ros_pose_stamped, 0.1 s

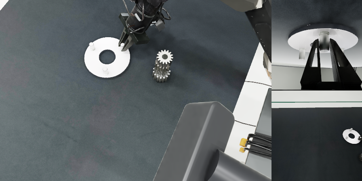R 452 31 28, 31 41 -86, -80 60 0, 13. Camera 253 363 659, 15 -33 -93, -90 -43 0
pose: {position: {x: 0.4518, y: 0.0309, z: 0.0280}, orientation: {x: -0.434, y: 0.861, z: 0.117, w: 0.237}}
gripper: {position: 0.0134}

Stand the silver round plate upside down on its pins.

pose: {position: {x: 0.4522, y: 0.0311, z: 0.0339}, orientation: {x: -0.435, y: 0.861, z: 0.117, w: 0.239}}
gripper: {position: 0.0000}
